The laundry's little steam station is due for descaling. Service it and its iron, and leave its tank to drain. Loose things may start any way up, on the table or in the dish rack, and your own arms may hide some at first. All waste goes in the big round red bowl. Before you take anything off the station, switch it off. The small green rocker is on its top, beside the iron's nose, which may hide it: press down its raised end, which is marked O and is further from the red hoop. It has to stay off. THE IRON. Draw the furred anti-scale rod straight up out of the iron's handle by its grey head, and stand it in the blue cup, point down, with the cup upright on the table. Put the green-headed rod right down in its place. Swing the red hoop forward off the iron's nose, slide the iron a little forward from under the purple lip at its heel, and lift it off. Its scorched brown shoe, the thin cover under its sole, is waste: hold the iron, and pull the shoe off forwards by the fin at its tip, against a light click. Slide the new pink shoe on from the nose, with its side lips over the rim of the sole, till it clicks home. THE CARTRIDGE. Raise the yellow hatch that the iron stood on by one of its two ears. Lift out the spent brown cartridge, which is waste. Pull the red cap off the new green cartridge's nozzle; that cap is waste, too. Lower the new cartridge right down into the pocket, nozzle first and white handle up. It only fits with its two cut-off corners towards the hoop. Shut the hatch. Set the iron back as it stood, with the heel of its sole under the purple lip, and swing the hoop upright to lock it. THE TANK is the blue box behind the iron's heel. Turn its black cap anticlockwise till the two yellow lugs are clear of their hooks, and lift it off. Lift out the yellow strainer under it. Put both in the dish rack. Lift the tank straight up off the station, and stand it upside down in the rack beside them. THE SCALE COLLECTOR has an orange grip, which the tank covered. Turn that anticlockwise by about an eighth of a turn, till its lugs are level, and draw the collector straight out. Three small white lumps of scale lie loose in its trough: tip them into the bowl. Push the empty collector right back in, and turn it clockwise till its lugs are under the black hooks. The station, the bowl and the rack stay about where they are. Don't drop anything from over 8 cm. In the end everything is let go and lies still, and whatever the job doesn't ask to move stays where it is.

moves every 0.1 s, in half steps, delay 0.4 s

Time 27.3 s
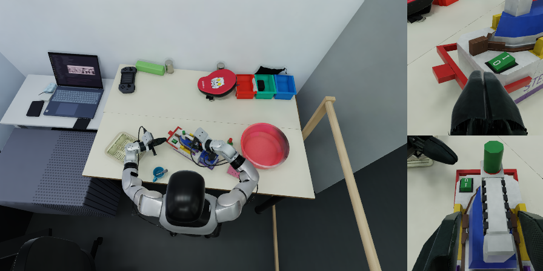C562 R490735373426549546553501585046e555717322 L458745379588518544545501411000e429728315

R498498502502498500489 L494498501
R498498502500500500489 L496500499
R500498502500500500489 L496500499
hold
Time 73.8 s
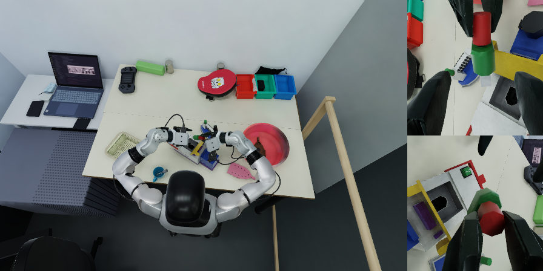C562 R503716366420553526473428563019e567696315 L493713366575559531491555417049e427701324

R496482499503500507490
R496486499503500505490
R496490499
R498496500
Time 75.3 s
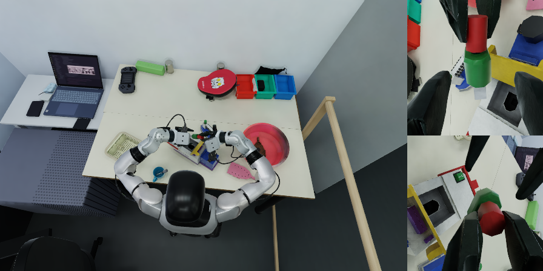C562 R502714366418550527473424560019e566697315 L496715367577558528492551414049e429703326

L505506505502500500460
L499500504502498500474
L500500502502500500486
L500500500500500500487
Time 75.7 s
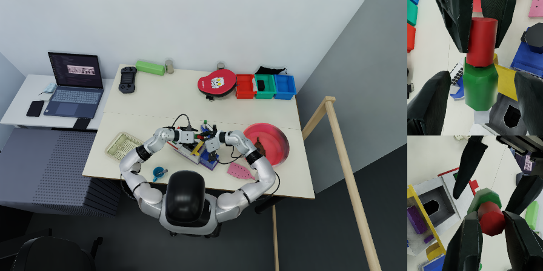C562 R502714366418550527473424560019e566697315 L501719369578557526494549413043e432706328

L500500500500500500487
hold
hold
hold
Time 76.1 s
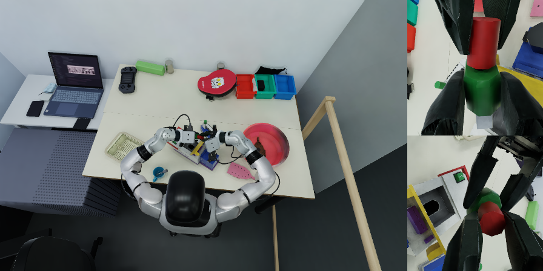C562 R502714366418550527473424560019e567697315 L501720369578557527494549413024e432706329

hold
R505494497
R509490493
R516482488
R520478487
R521476485
R519476483
R512482488
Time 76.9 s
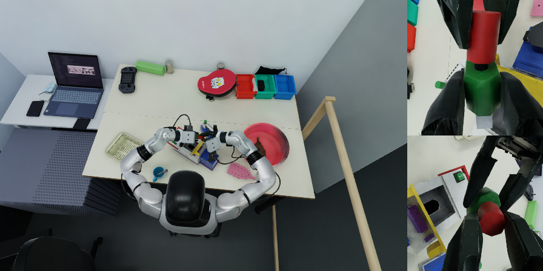C562 R504713365418550527474424560019e567696314 L501720369578557527494550413024e432706329

R505490493
R499498496
hold
hold
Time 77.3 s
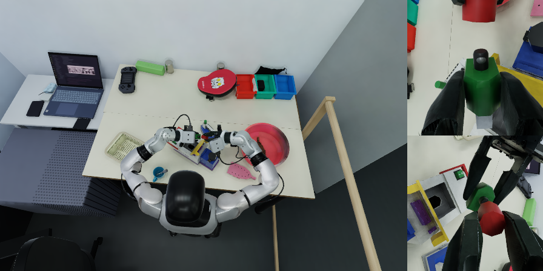C562 R508709363418550528474424560019e569695312 L501720369578557527494549413024e432706329

hold
hold
R518506503496508497490 L498498500494498489490
R536514506493514493490 L498496500487494480490
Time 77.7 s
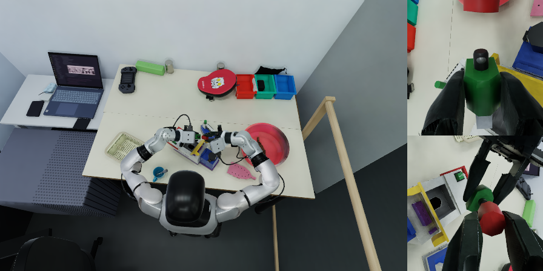C562 R507709363418550527473424560019e569694311 L501720369578557527494549413024e432706329

R573530512487528484490 L496488497475490457490
R599546516482538477490 L496480497467486440490
R624560521476550472490 L497474493460484424490
R636564525475554469490 L497466495457484418490
R648568527475558467490 L495464495455484416490
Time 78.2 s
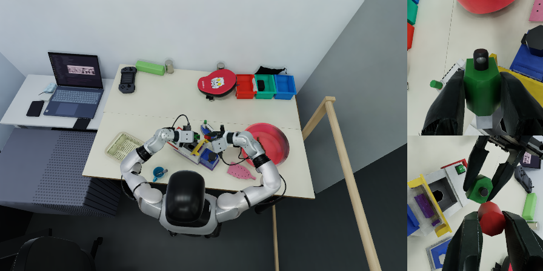C562 R512709364421553531475426562019e570693309 L500721369581553526500544410024e431709327

R650568525475558465490 L492464497456482414490
R656568524473560465490 L491464494456480414490
R656566524473560465490 L491468494453482415490
R658566522476562464490 L491464492455484416490
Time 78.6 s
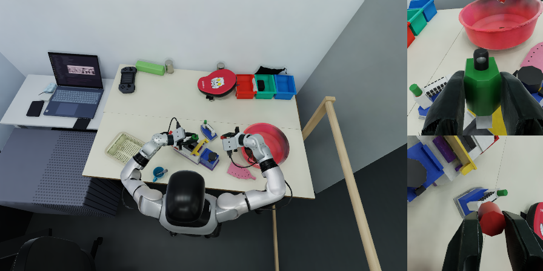C562 R535719368444570544486439578019e572691303 L499719369595518526525508404024e430722320

R661564521476562464490 L489468494455482416490
R655560518476558464490 L489474492455482417490e557566440
R654558515475558465490 L492474488455484417490
R621560506480544472490e476538549 L492474488458486422490
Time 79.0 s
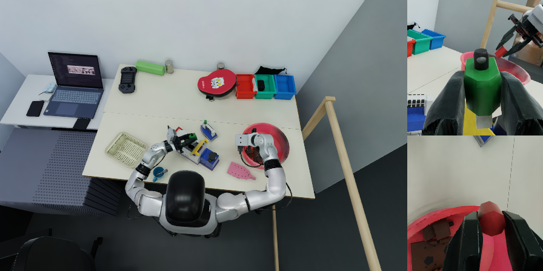C562 R557728372471583547502451587019e572692303 L497717369591484539533469411024e433733312

R588564496486530477490 L492476487460486424490
R552576492494516487490 L498480488469490442490
R529588497498506489490 L505484485479496456490
R515580496499502494490 L511486486491502478490
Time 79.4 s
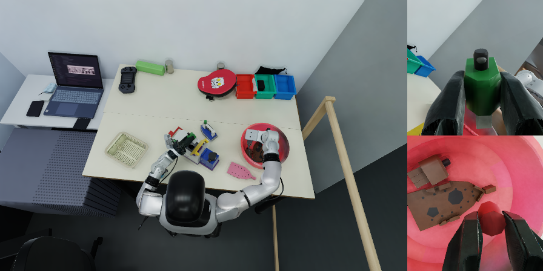C562 R581740377503592539525461589019e569697312 L494714369565456561515428432024e444744301

R511562498499500494490 L513490484496504487490
R515534494499500494490 L515490484501506496490
R515516494497500493490 L515492484501506496490
R513506494497500493490 L515492484503508496490
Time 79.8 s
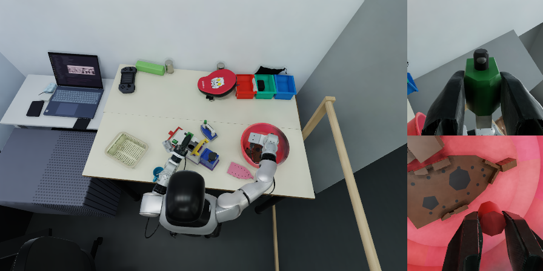C562 R586753376509593536529463588019e566703316 L492713370547451573499417444024e452748295

R509504493497500493490 L517492485503508496490
R509502493497500493490 L512494488502506498490
R509504493497500493490 L507496493
R509504493497500495490 L503498496
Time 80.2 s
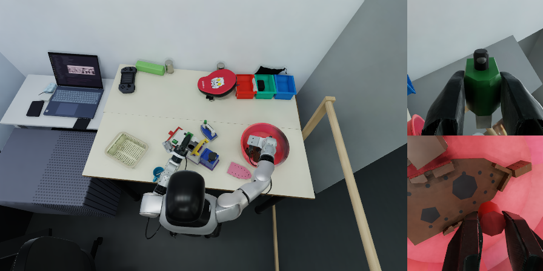C562 R587758377509592537530462587019e565706317 L491712369546451574498416446024e453748295

R505504497
R503502496
hold
hold
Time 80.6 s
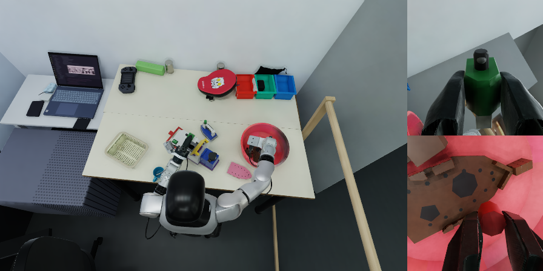C562 R587758376511592537529462588019e565706317 L493711368547450572495417445024e453748294

hold
hold
R502500500500500500516
R500500500500500500516
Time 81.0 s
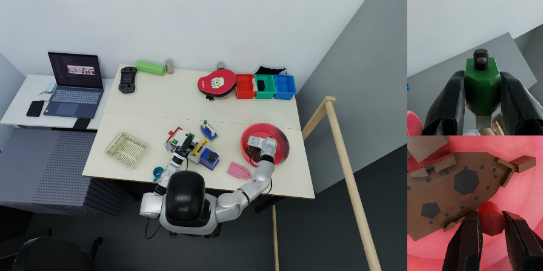C562 R588758376511593536529462588019e565706317 L493712368548450572495417445024e453748294

R500500500500500500512
hold
R498480498
R499462496
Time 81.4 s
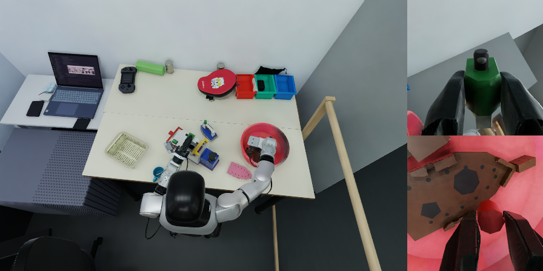C562 R588758376511592536529462588027e565706317 L493711368548450572495417445024e453748294

R493436495502498500500
R480422497506494501500
R454430494520480503500
R430446494532466505500
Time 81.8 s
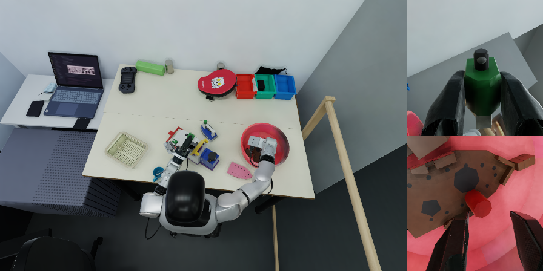C562 R589756375512593536529462588033e566704315 L493711368548449572495417445024e453748294

R395452495547448508500
R372450499559436510500
R361446495565430511500
R352442498567426511500
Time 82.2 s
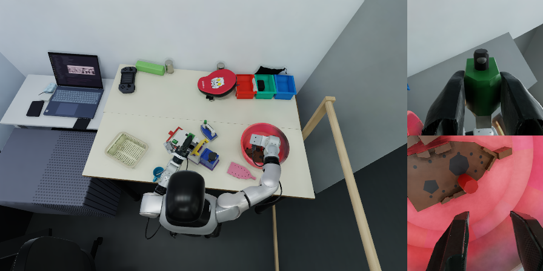C562 R587745373512590542523457587033e570699308 L493711368548449572495417445024e453748294

R355440492567426511500
R360444489567426509500
R367446482565428509500
R374450479564432507500
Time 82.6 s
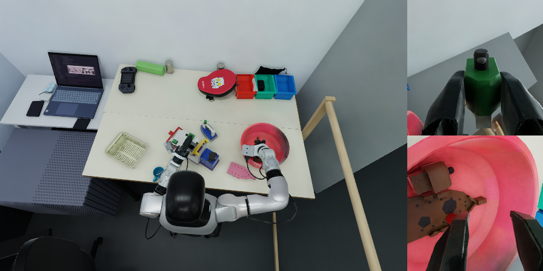C562 R569739370490573568497432573033e575693294 L493711368548449572495417445024e453748294

R376452475564432507500
R377454473564432505500
R381454472564432505500
R383450472566434505500
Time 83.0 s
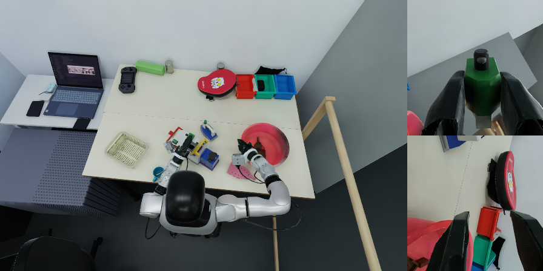C562 R544729368451537579476407529033e575692291 L493711368548449572495417445024e453748294

R392450476564438505500e488562547
R402454478560444504500e481560552
R426460484548456502500
R449470488536470500500
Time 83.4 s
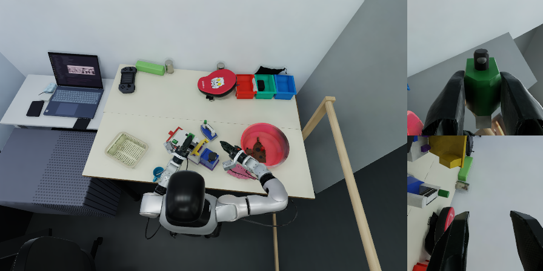C562 R525723363423511563477403489033e575698296 L493711368548449572495417445024e453748294

R477480494520484501500
R490486496510494504500
R498488500
R498486500
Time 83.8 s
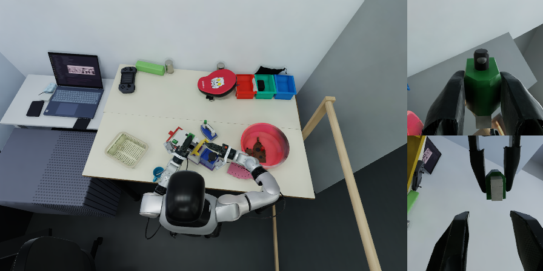C562 R508717360407493536489412453033e572707304 L493711368548449572495417445024e453748294

R496488499
R498488500
R498490500
R498494500
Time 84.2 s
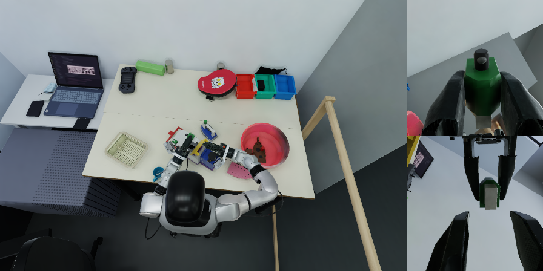C562 R506717359405492531490415448033e571708306 L493711368548449572495417445024e453748294

R498496500
hold
hold
hold
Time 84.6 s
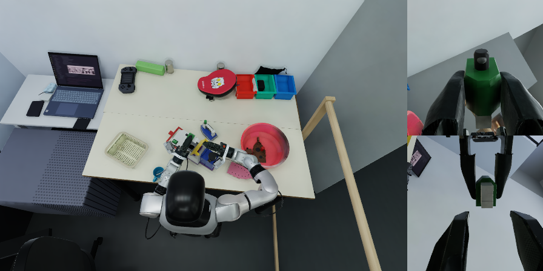C562 R506716359405491531491416447033e571708306 L493711368548449572495417445024e453748294

R487498504498494498500
R474498508497490495500
R461502514497490493500
R457508515495492491500
R457506513497494493500
R464506512497498495500
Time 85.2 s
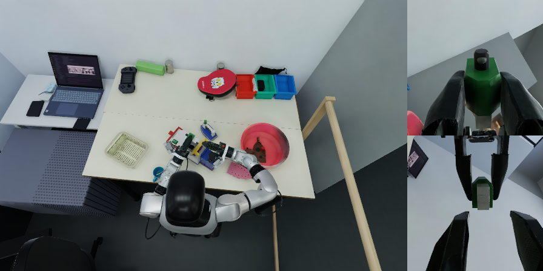C562 R505714359405490529493416447033e570709307 L493711368548449572495417445024e453748294

R480506509498500498466
R493502507498502498466
R501502504500502498480
R500498502500500498488
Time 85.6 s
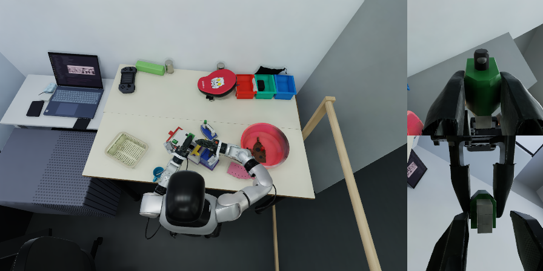C562 R496714362403493524493415447033e567710313 L493711368548449572495417445024e453748294

R500498502500500498488
R500498502500500498489
hold
hold
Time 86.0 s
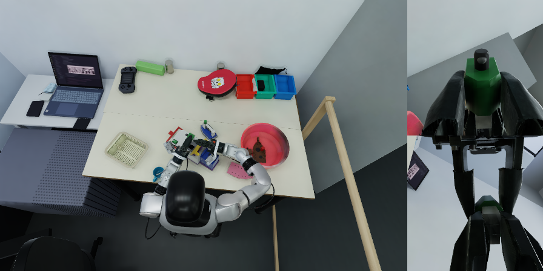C562 R495715362403494524493415448012e566710314 L493711368548449572495417445024e453748294

hold
hold
L502500500498500500520
L500500500500500500520
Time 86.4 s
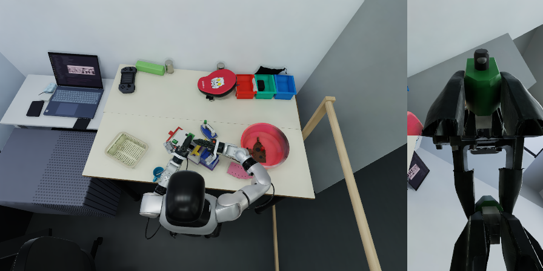C562 R495715362403494524492415448012e566710314 L493711368547449572495417445024e453748294

L500500498500500500514
hold
R500488514494506501490 L490508484
R499474528486512502490 L482516473
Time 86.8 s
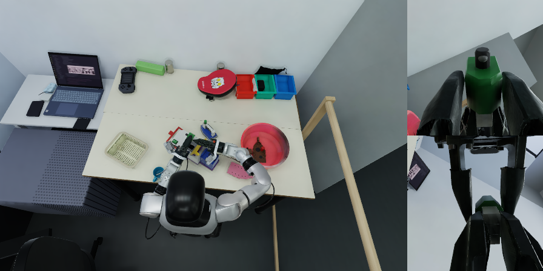C562 R495715362403494524492415448012e566710314 L493712368548450572495416445041e453748294

R499452553465526502490 L476526462503500507500
R499438567449536504490 L476528460506500513500
R496442570434544505490 L480534462512500538500
R497454568428550506490 L483538467518500560500
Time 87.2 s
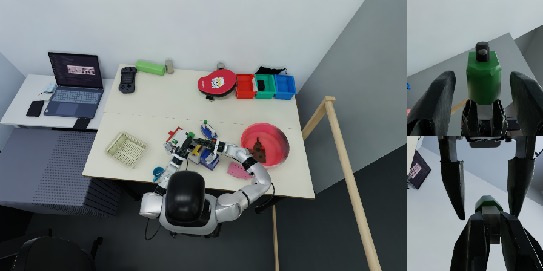C562 R495713365404496527490413451012e565708315 L492714366547451573495416446042e451748292

R494470560424552506490 L485544469521502579500
R495484554422554505490 L483548469523500583500
R497500544422554505490 L481552470524500585500
R500512538422556503490 L481552470524500585500
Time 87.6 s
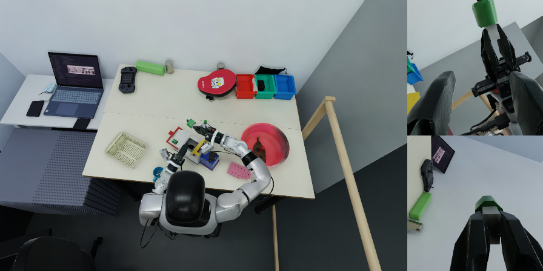C562 R495704375412506547482404480012e564704318 L488719360555456571507418443042e445747285

R501526529423556501490 L480552472524500587500
R502538523423558501490 L478552472526500589500
R508556515423560501490 L478550474524498585500
R511568510423562499490 L478548476523498579500
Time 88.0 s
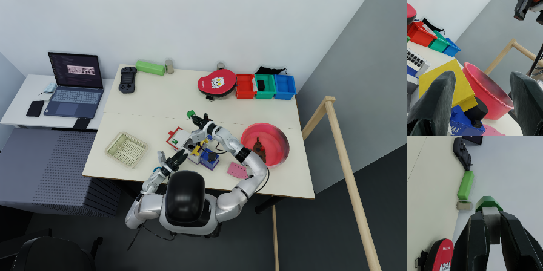C562 R493701384430530564486405529012e558698324 L486729354573480565543439433042e433740282

R511578498423560499490 L482536485518498560500
R513584494423562499490 L483526491515498545500
R509596481425560498490 L488514496508498526500
R509604473425560498490 L492508501504498513500
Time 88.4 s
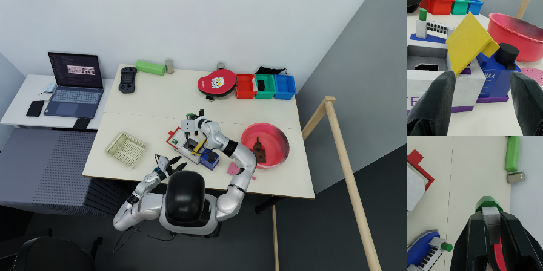C562 R490706386449559563503429570012e546692331 L484739348577511563563477426042e424733280

R510612463434556497490 L493504503
R513612460442552496490 L493502503
R512588465458538495490 L493502505
R510564475472526495490 L493502505
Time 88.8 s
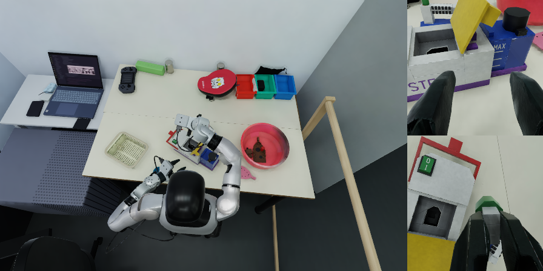C562 R489722383467585541529468590012e531691334 L482743345573524564566498425042e422729279

R512534492488514496490 L493502505
R508516499499506496490 L493500503
R508504503 L495502503
R508502503503498494490
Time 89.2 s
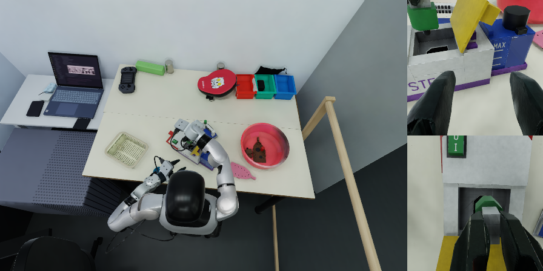C562 R488739375475595517553498585012e521696334 L482743345573525564566499425042e422729279

R508502503
R507502505503498494490
R505500505
R505500505
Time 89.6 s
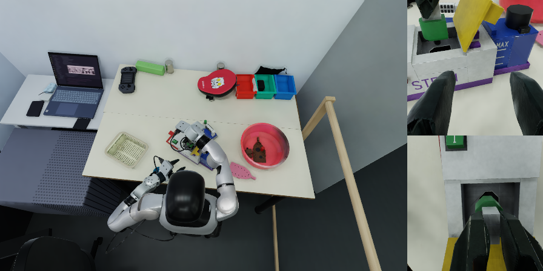C562 R489742374476596515557502582012e520697334 L482743346572525564567500425042e422729279

R503498505
hold
hold
hold
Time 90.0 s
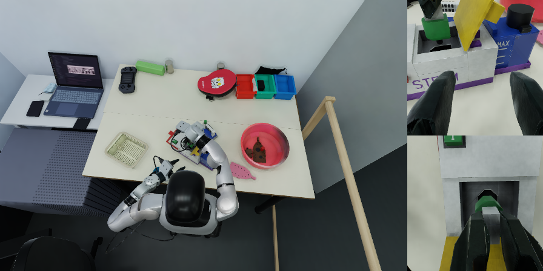C562 R489742374477596515556501583012e520697334 L482743346572525564567500425042e422729279

hold
R498510500
R496522499502502502490
R496528499
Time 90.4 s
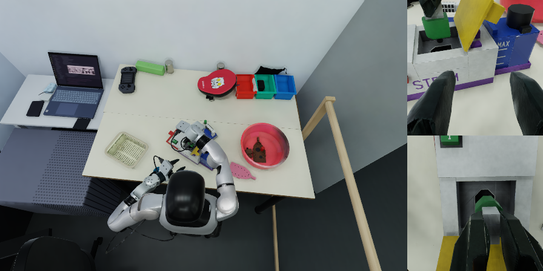C562 R490742375478596516556500583012e520698334 L482743346572525564567500425042e422729279

R496526497
R498520500
R496518497
R496518499
R498518500
R498524500
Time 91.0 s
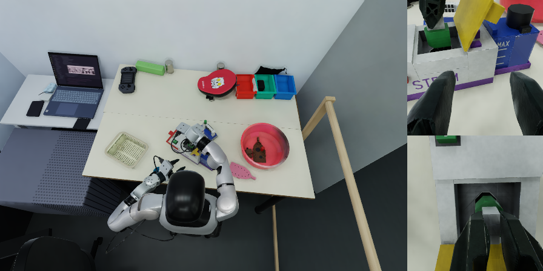C562 R489747375477596516557499582012e520700334 L482743346572525564567500425042e422729279

R498530500
R498534500
R498534500
R498522500
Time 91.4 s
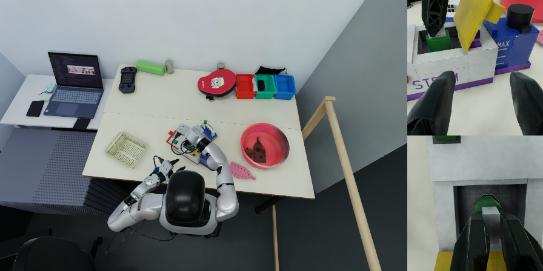C562 R489750375477596517557499582012e520703334 L482743346572525564567500425042e422729279

R496510499
R496504497
R496502497
hold
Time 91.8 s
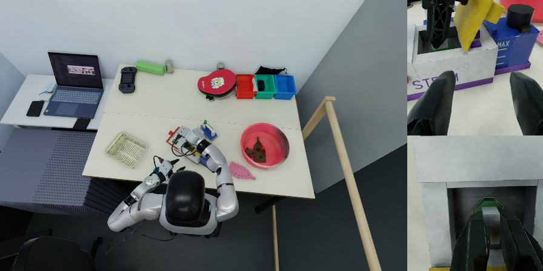C562 R489755375477596517557499582012e520706333 L482743346572525564567500425042e422729279

R498502498
R498502498
hold
hold
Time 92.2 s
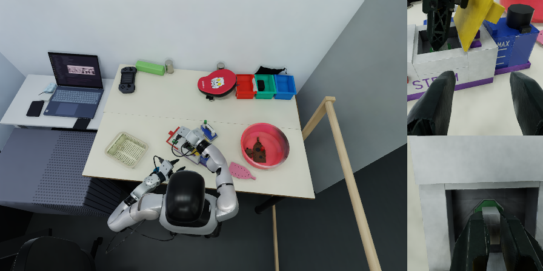C562 R489755375477596517557499582012e520706333 L482743346572525564567500425042e422729279

hold
R498500498500498500514
R498500498500498500514
R500500500500500500511
hold
R506484499
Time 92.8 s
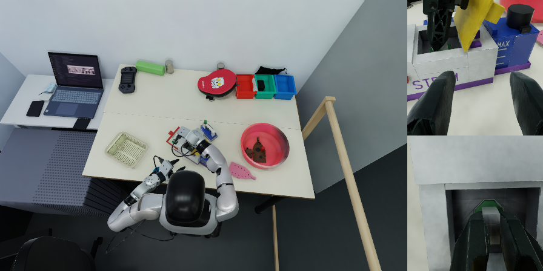C562 R489756375477596517557499582013e520706333 L482743346572525564567500425042e422729279

R505466497
R510440489498498510500
R511424484495494519500
R525404470497494540500
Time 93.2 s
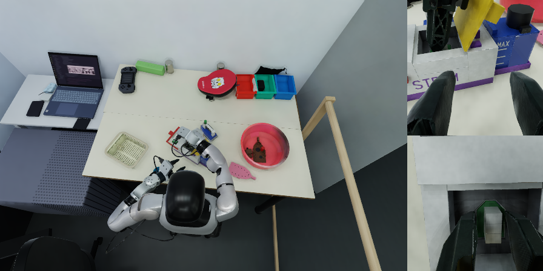C562 R489755375477596517557499582024e521706333 L482743346572525564567500425042e422729279

R530394456496494558500
R536402451513506569500
R535414449527518571500
R529438446543532560490
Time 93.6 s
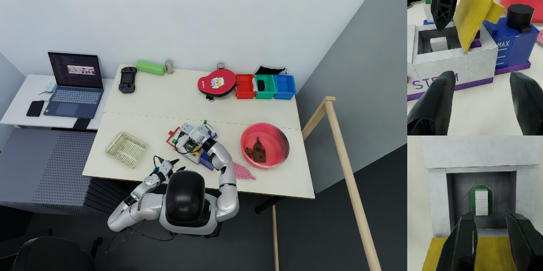C562 R494744373468594516557505582024e532705333 L482743346572525564567500425042e422729279

R536454451551546545490
R534472457555548525493
R538490468555550511500e545572390
R528502478544538501500e529548412
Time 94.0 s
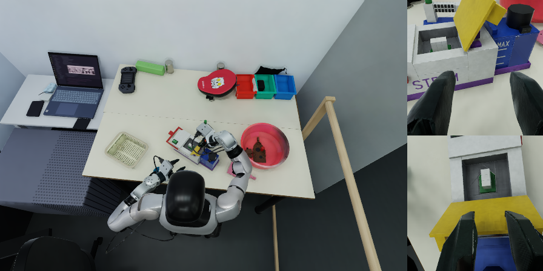C562 R504735367444578528562517576023e550712327 L482743346572525564567500425042e422729279

R518504487535528498500
R507498497520514499500
R504498501510508500500
hold
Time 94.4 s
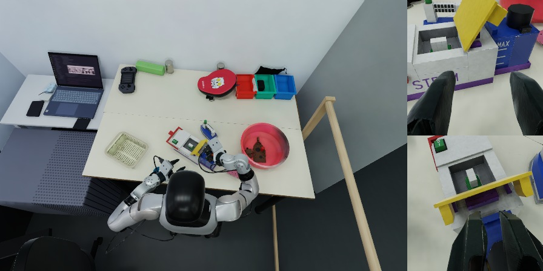C562 R511735359448558563580507560015e559728310 L482743346572525564567500425042e422729279

hold
R501504496
R501504496
hold
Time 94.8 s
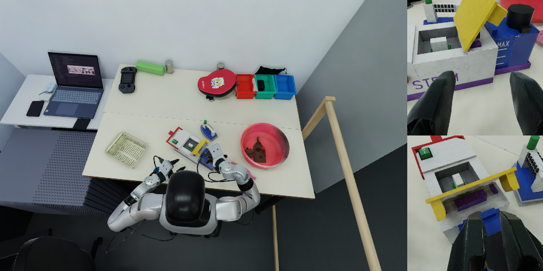C562 R512735359454550574585500553015e560732303 L482743346572525564567500425042e422729279

hold
hold
R492514513500498502485
R484526526500494502485
